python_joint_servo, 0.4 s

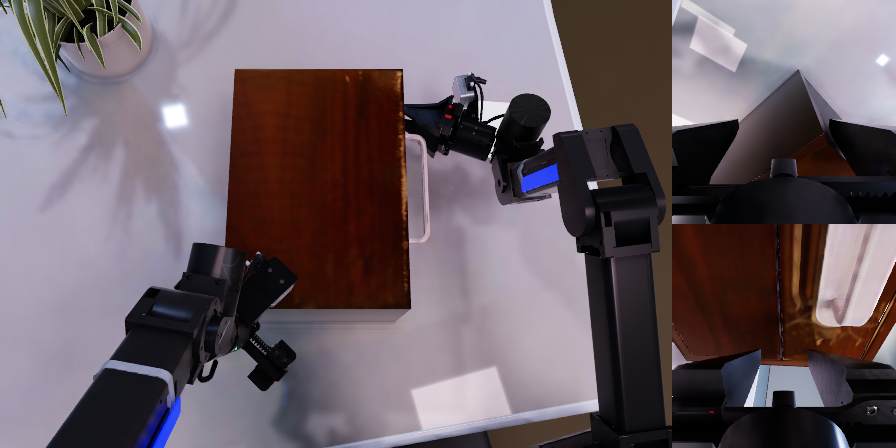R joints -8 155 83 71 -60 82, 543 -185 120, 60 79 -8, 3 7 100, 47. L joints -25 92 52 -34 4 33, 274 129 184, 10 -12 -99, 84 54 2, 90. Camera 196 23 917, 24 -6 -97, -25 -97 0
right.servo_j([-0.136, 2.704, 1.448, 1.232, -1.045, 1.426])
right.gripper.move(0.047)
left.servo_j([-0.441, 1.612, 0.908, -0.595, 0.078, 0.569])
left.gripper.move(0.090)

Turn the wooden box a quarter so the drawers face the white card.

right.servo_j([-0.064, 2.903, 1.808, 1.227, -1.199, 1.584])
right.gripper.move(0.048)
left.servo_j([-0.627, 1.543, 0.864, -0.532, 0.086, 0.138])
